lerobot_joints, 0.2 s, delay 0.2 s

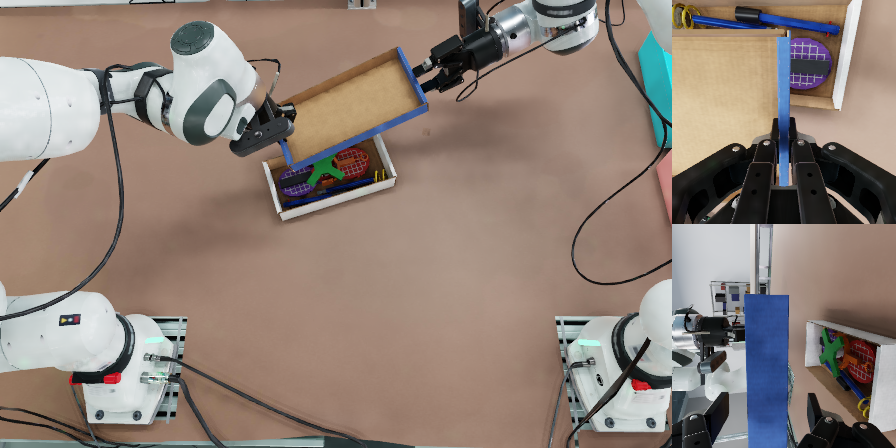R joints -16 43 39 -98 54 111 -36, 532 -113 227, -36 90 -25, 7 -24 -97, 70. L joints 8 6 -43 -136 -7 151 131, 439 186 168, 7 -21 -97, -33 92 -23, 10. Camera -65 22 1036, 33 4 -94, 1 -100 -4
{"right_j1.pos": -16.4, "right_j2.pos": 43.3, "right_j3.pos": 38.8, "right_j4.pos": -98.2, "right_j5.pos": 53.9, "right_j6.pos": 110.6, "right_j7.pos": -36.1, "right_grip.pos": 79, "left_j1.pos": 7.6, "left_j2.pos": 6.4, "left_j3.pos": -42.6, "left_j4.pos": -135.9, "left_j5.pos": -7.1, "left_j6.pos": 151.3, "left_j7.pos": 131.2, "left_grip.pos": 11}

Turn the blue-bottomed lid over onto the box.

{"right_j1.pos": -16.1, "right_j2.pos": 45.3, "right_j3.pos": 39.6, "right_j4.pos": -97.0, "right_j5.pos": 56.0, "right_j6.pos": 112.0, "right_j7.pos": -37.3, "right_grip.pos": 79, "left_j1.pos": 7.6, "left_j2.pos": 6.4, "left_j3.pos": -42.6, "left_j4.pos": -135.9, "left_j5.pos": -7.1, "left_j6.pos": 151.3, "left_j7.pos": 131.2, "left_grip.pos": 0}
